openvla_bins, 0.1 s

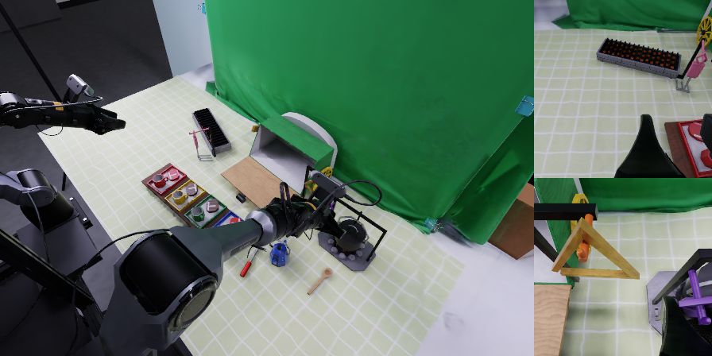R 149 91 704, 50 10 86, 70 53 -47, 12. L -417 -161 782, 59 -6 81, 70 53 -47, 44. Camera 698, 0 -66 -75

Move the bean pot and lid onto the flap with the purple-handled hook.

128 128 128 128 128 128 0 128 128 128 128 128 128 113
